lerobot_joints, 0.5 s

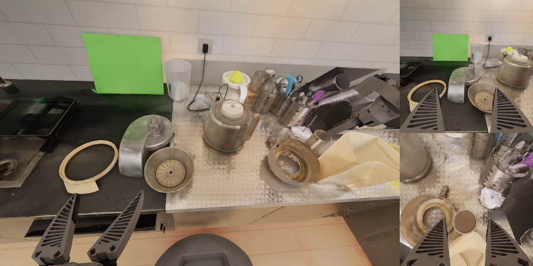R joints 7 -71 -51 -88 25 -74 57, 554 -466 173, 25 11 -96, 44 -90 1, 91. L joints 129 -3 -8 -163 -6 16 -6, 335 251 229, 93 -2 -37, -2 -100 2, 119. Camera 230 94 563, 64 -11 -76, -8 -99 7
{"right_j1.pos": 7.0, "right_j2.pos": -70.9, "right_j3.pos": -51.0, "right_j4.pos": -87.7, "right_j5.pos": 24.8, "right_j6.pos": -73.8, "right_j7.pos": 56.7, "right_grip.pos": 76, "left_j1.pos": 128.7, "left_j2.pos": -3.0, "left_j3.pos": -8.2, "left_j4.pos": -163.1, "left_j5.pos": -6.3, "left_j6.pos": 16.3, "left_j7.pos": -6.0, "left_grip.pos": 99}

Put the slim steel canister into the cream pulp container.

{"right_j1.pos": 3.7, "right_j2.pos": -68.8, "right_j3.pos": -49.6, "right_j4.pos": -85.3, "right_j5.pos": 26.1, "right_j6.pos": -71.8, "right_j7.pos": 53.6, "right_grip.pos": 77, "left_j1.pos": 128.7, "left_j2.pos": -3.0, "left_j3.pos": -8.2, "left_j4.pos": -163.1, "left_j5.pos": -6.3, "left_j6.pos": 16.3, "left_j7.pos": -6.0, "left_grip.pos": 99}
